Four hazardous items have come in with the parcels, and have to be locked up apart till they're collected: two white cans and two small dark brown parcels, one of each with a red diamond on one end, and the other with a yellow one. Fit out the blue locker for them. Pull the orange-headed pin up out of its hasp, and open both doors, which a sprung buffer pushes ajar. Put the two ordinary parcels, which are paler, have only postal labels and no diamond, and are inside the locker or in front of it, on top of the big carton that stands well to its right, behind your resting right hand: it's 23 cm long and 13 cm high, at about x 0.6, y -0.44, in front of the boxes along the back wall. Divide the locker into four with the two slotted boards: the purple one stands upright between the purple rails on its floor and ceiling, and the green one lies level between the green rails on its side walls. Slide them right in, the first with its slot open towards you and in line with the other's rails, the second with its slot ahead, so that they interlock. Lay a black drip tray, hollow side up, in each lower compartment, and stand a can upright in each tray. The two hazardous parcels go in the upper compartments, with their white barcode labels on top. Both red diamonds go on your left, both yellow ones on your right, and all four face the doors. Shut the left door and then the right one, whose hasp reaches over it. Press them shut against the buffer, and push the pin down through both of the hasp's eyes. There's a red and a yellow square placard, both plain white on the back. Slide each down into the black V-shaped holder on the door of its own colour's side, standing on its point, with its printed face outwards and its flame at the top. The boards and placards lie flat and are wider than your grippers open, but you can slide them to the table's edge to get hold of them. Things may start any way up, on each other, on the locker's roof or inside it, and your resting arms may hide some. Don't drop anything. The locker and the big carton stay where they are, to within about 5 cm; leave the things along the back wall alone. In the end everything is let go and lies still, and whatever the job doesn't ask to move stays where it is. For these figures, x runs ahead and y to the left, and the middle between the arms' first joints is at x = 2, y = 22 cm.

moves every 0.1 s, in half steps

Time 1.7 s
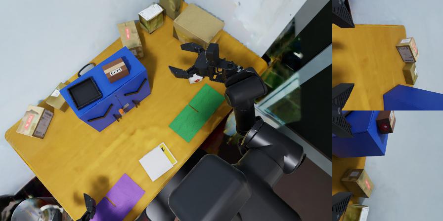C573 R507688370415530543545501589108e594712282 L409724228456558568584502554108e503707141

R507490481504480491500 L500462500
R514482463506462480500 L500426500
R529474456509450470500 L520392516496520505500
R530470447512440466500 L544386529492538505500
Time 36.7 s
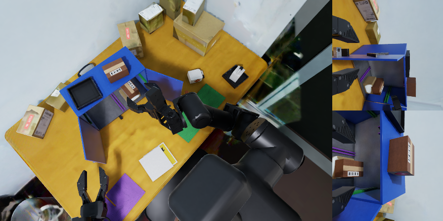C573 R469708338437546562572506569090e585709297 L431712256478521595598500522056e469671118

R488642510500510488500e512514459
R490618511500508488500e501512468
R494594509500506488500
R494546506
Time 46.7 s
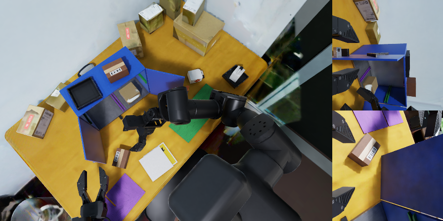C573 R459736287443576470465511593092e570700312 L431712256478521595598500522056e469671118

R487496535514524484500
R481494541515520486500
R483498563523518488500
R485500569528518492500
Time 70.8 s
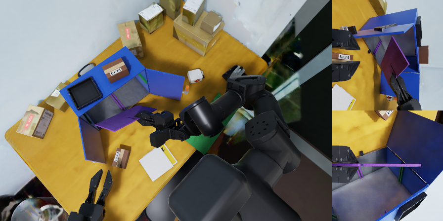C573 R471715312421550535491434575005e590687325 L443714254513536593599500487025e469672119

R494538502536506538496 L494498506494502502500
R502542492518512543496 L497506499
R505544482503516546496 L499504498
R504540481486522552496 L496504498
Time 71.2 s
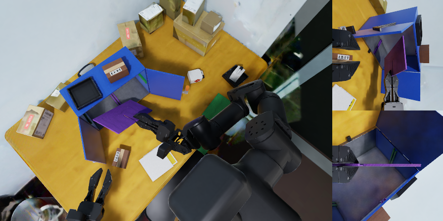C573 R469718311414514548525429566005e595691319 L443714255513537592599500486025e468672119

R505540478473524555496 L496506498
R506538480465528553496 L496506498
R507536481458530550496 L496506498
R507532481456530550496 L496506498
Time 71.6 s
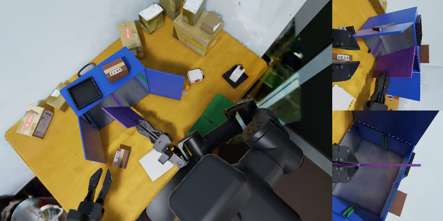C573 R470723308423496564561465571005e592704304 L443714255513537592599500486025e468672119

R507532481457530548496e470558389 L496506498
R505528485465524539496e475546397 L496506498
R507526488471520528496 L498506497
R505514497484510515496 L499504498
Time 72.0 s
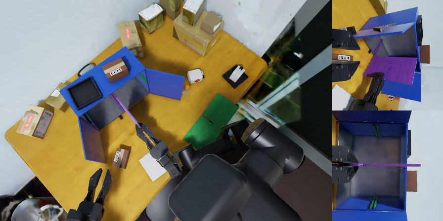C573 R471727305435493576576499565005e587712288 L443714254513537592599500486025e468672119

R501506497495502503496
R503504501
hold
hold
R497502507503502501496
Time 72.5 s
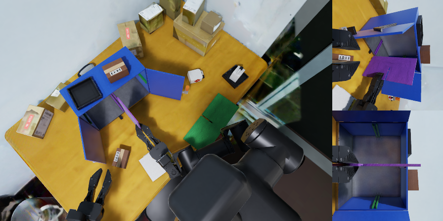C573 R470727305436494576576500565005e586712286 L443714254513537592599500486025e468672119

R490504514
R482500521
R479498523e492504491
R485500517e496504486
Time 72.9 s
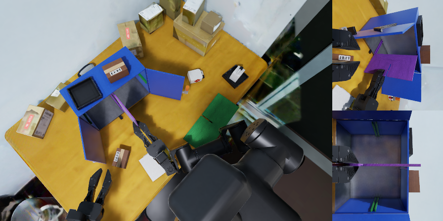C573 R467727309436493576577500564005e584713286 L443714254513537592599500486025e468672119

R496506509
R491504513499500498496
R484498520496500498496
R479498527495500496496
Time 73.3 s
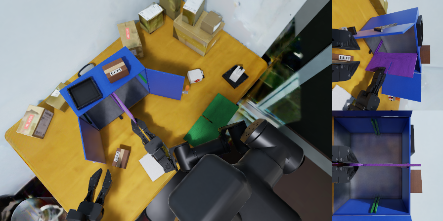C573 R465727312436495577577500564005e583713286 L443714254513537592599500486025e468672119

R479498527497500495496
R474498531497500495496
R470496535
R466498540498500497496
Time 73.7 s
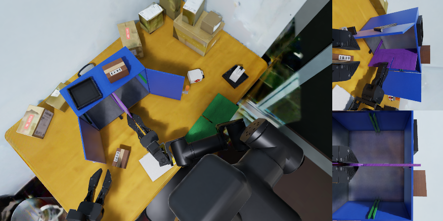C573 R459727318436498577577500564005e580712288 L443714254513537592599500486025e468672119

R466500543
R464500544
R464500544
R464500544
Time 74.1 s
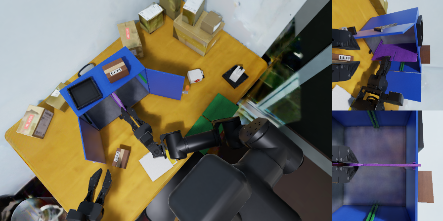C573 R452726327436499576576500564005e575712291 L443714254513537592599500486025e468672119

R464502544
R464502544
R466502543
R478502526
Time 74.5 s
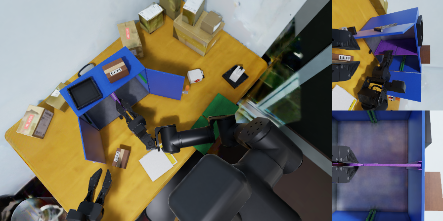C573 R446726335436498576577500564005e569711292 L443714254513537592599500486025e468672119

R494502509
R499502503500500500521
R499502503500500500521
R499502503499502498517
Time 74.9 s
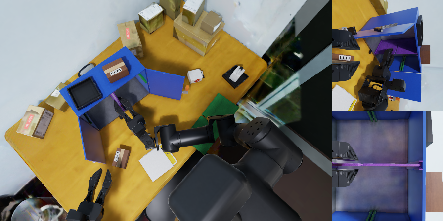C573 R445726335436498577577500564020e568710292 L443714254513537592599500486025e468672119

R498502501499502498507
hold
hold
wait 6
R523502473
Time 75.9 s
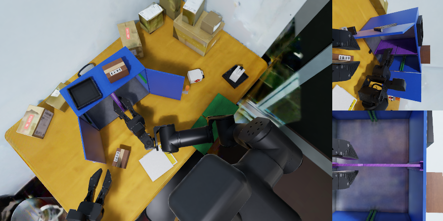C573 R446726335437499577577500563024e569711292 L443714254513537592599500486025e468672119

R545502448
R565500438503496501500
R574494448504496500500
R597482469510494501500
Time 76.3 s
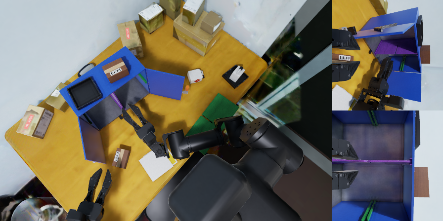C573 R459724325436496576577498564024e581711292 L443714254513537592599500486025e468672119

R613468480513492501500
R628468489515494502500
R630466488515494502500e620458521
R633472489519494500500e615450517
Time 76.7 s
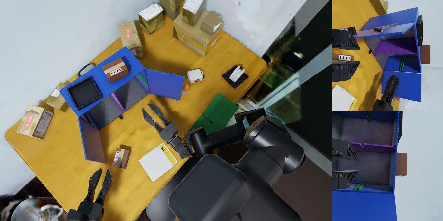C573 R484716323433485573574492567024e603704299 L443714254513537592599500486025e468672119

R635472492520496502500
R636476494522498500500
R633478493524498501500
R633480493528498499500e576434508
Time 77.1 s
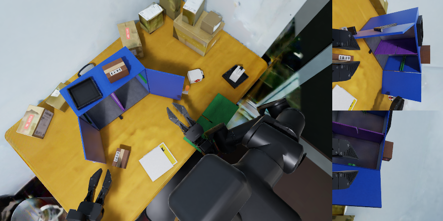C573 R511709322433471568574483565024e620691304 L443714254513537592599500486025e468672119

R633482493529500498500e571434500
R637488496534504497500
R635490492538504497500
R633492489545504493500e569456437
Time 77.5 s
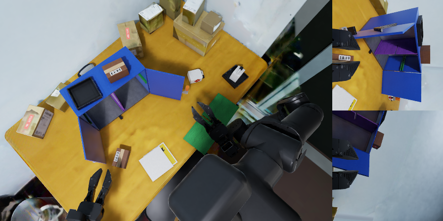C573 R537705321434453559575467557024e632680301 L443714254513537592599500486025e468672119

R635494485552508488500
R637502484561512477500
R627508483565514468500
R604518477562510460500
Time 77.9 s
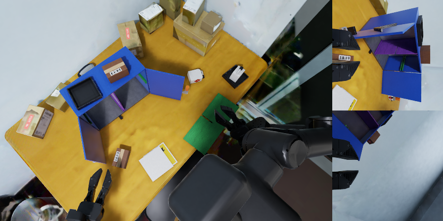C573 R561705315428442539569435532024e644674279 L443714254513537592599500486025e468672119

R590528471558508453500e526472396
R579552464548500446500
R572572461540494439500
R561598459529486441500
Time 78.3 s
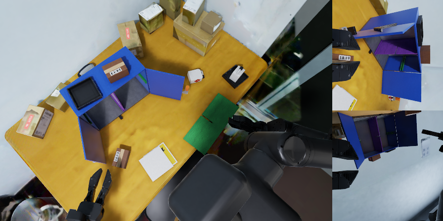C573 R576717307409464520538408506024e649668268 L443714254513537592599500486025e468672119

R554616458519482445500
R538626464512480452500
R529628467506480458500
R515606479503484472500
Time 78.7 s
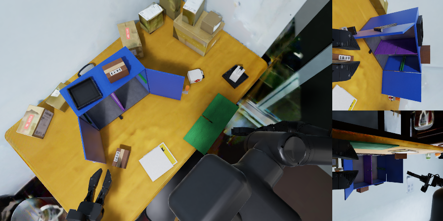C573 R583742300400494505506400501024e648668271 L443714254513537592599500486025e468672119

R508584486503488482500
R500546493501492490500
R499514498
hold
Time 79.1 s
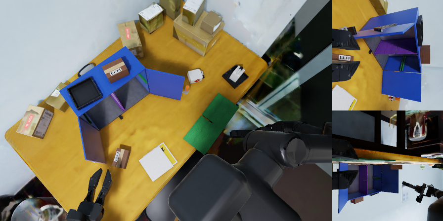C573 R584750299400500501500400500024e646672274 L443714254513537592599500486025e468672119

hold
hold
R493508497
R487516499
R476524499
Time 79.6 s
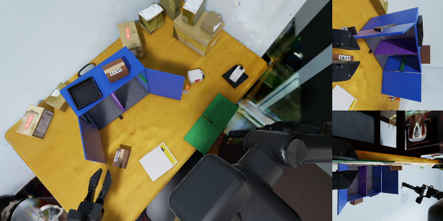C573 R582752299400500500500400500024e645674274 L443714254513537592599500486025e468672119

R468528499
R457518499
R450506499
R446498501
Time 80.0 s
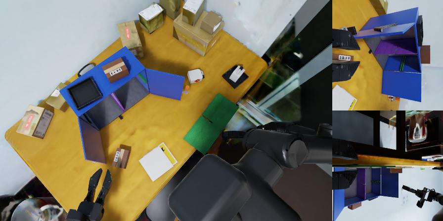C573 R574755299400501500499400500024e644677274 L443714254513537592599500486025e468672119

R446496501
R446496501
R448496500
R469498500501500502476e497502507
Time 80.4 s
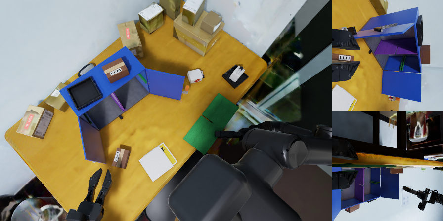C573 R564755299400501500499400500021e643679273 L443714254513537592599500486025e468672119

R488498500499500503476e499498510
R499500498500500500483
hold
hold
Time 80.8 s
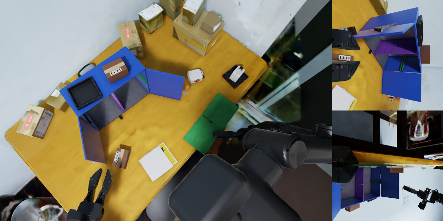C573 R563754299400500500500400500005e643678274 L443714254513537592599500486025e468672119

hold
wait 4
R499470498
R499440498
R488408496512500497496
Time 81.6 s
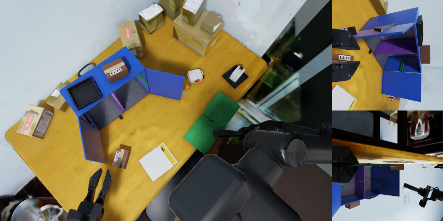C573 R562747299400501501499400498005e647671272 L443714254513537592599500486025e468672119

R479394492523502495496
R462380489530504495496
R450380489533504493496
R432386486533500496496e514420463
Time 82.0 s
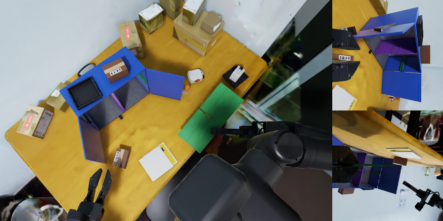C573 R553725298400506504493403477005e652654263 L443714254513537592599500486025e468672119

R420396487532498498496e507442474
R403412481529492501496
R390424480524488501496
R380440475517484504496
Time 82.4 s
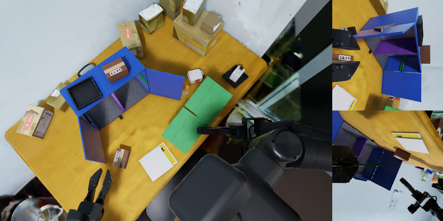C573 R534710295400508500493409460005e653650263 L443714254513537592599500486025e468672119

R375448471511480502496
R373458465501478502496
R372460463497476502496
R370472464490482499496
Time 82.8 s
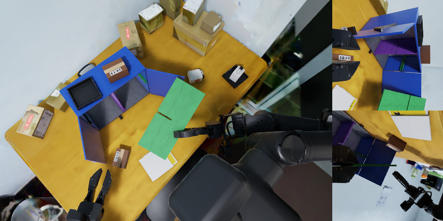C573 R509705289401510488495408460005e648664279 L443714254513537592599500486025e468672119

R369478470486488500496
R368492482479500501496
R369506498476512503496e406626527
R377520512472526508496
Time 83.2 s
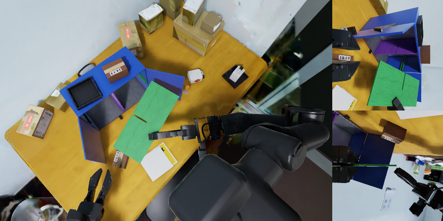C573 R484707287401510491492404475005e633686289 L443714254513537592599500486025e468672119

R389532523470534512496
R407540529473536513496
R421544532475536513496
R436540529480532513496
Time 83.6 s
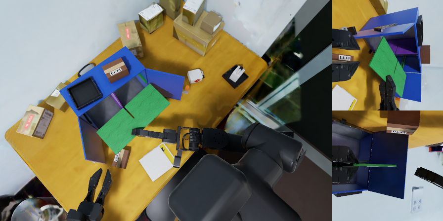C573 R466716294401503516497400494005e617705273 L443714254513537592599500486025e468672119

R448538526483528511496
R469518515492516505496
R487502501e486506500
R497494502e499500513
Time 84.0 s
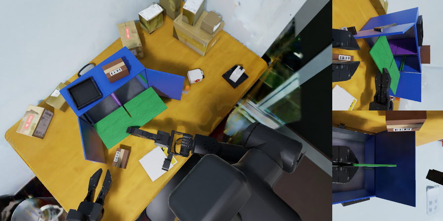C573 R461720297403501526499400500005e609709266 L443714254513537592599500486025e468672119

R497496499
R499496498
R500496500
R498496501
R498496501
R500496500
R500496500
R498496501
R498496501
R500496500
R496494505
R493494512502500503496
R487494520
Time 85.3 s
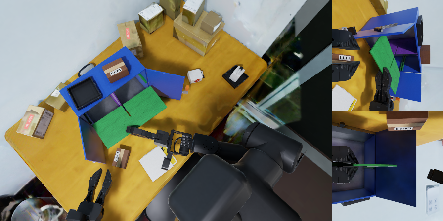C573 R460720298403500525500400500005e608709267 L443714254513537592599500486025e468672119

R481496526
R483494518e484506531
R485494507e489502528
R485496510501496502496
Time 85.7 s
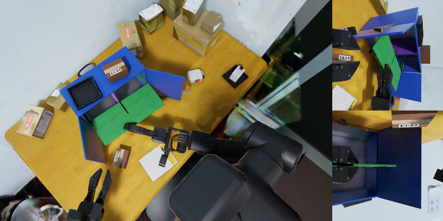C573 R458719301403500525500400500005e606710272 L443714254513537592599500486025e468672119

R482498521
R480496532502496499496
R477496534502494499496
R473498543
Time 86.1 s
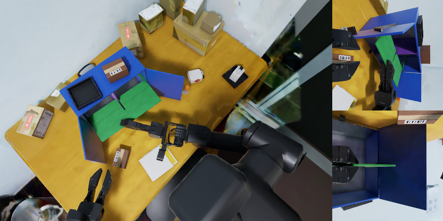C573 R453719306402500522500400500005e602711277 L443714254513537592599500486025e468672119

R470500550
R471498547501498502496
R472498546e471500540
R473498555
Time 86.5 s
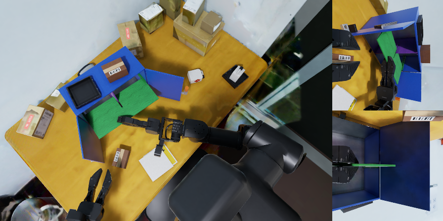C573 R450719309402499519501400500005e599711281 L443714254513537592599500486025e468672119

R500500500500500500496
R500500500500500500495
R510502489
hold
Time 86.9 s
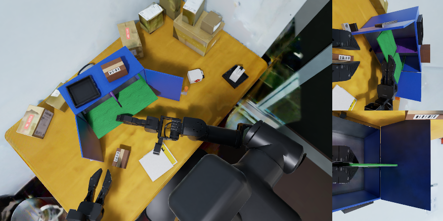C573 R449719310402499519501400500005e598711282 L443714254513537592599500486025e468672119

hold
hold
hold
R500502500499498498496
R499500503499496498496
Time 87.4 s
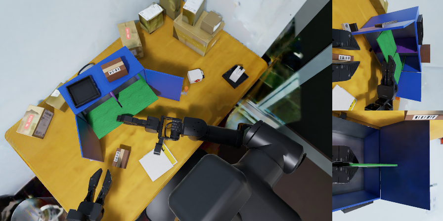C573 R450719310402499518501400501005e598711282 L443714254513537592599500486025e468672119

R491500513
R485502524
R481502529
R481502529
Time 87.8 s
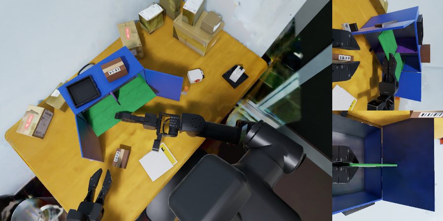C573 R447719313401500517501400501005e595711285 L443714254513537592599500486025e468672119

R479502527
R481502529
R481502529
R481502529
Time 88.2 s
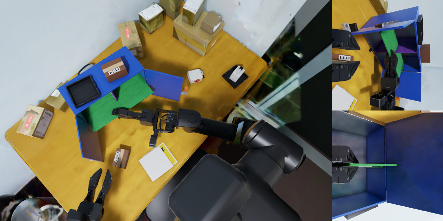C573 R443719318401500517501400501005e591711288 L443714254513537592599500486025e468672119

R487502520
R495500510
R500500507
R499502506
R499502506
R499502506
R499502506
R499500506
R499500506
R499502506
R499502506
R499500506
R499500506
R501502502500500500517
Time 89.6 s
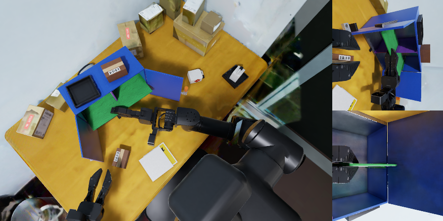C573 R442719319401500517501400501006e591711288 L443714254513537592599500486025e468672119

R502502496500500500517
R530500483500510500515
R558498472502518499506
R568502461499520498500
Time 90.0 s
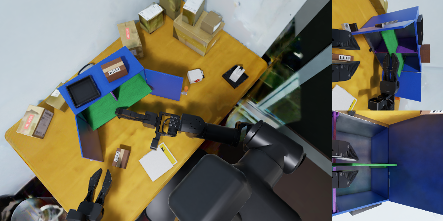C573 R449719317403500525500400500021e596712282 L443714254513537592599500486025e468672119

R563504465500520500500
R536502475500510500479e532494472
R511502488499502498479e514496500
R500496500500500500486
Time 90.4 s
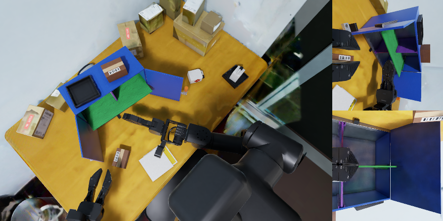C573 R456720313405500532500400501000e602711276 L443714254513537592599500486025e468672119

R499496498
hold
hold
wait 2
R490498511500506500500
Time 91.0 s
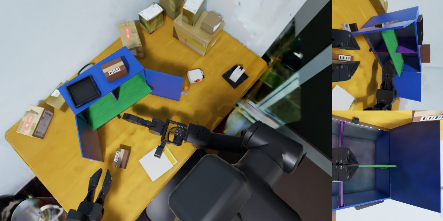C573 R456720313406500533500400501000e602711276 L443714254513537592599500486025e468672119

R482498521500512500500
R476498525500510500500
R475498528
R473496536e473502539
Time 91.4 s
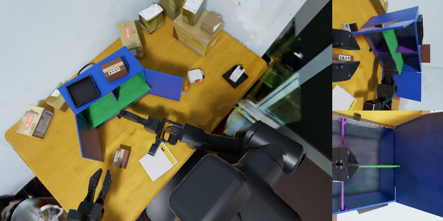C573 R451720318407500538500400501000e596713275 L443714254513537592599500486025e468672119

R473496539e472500546
R471496537
R470498535
R482498523
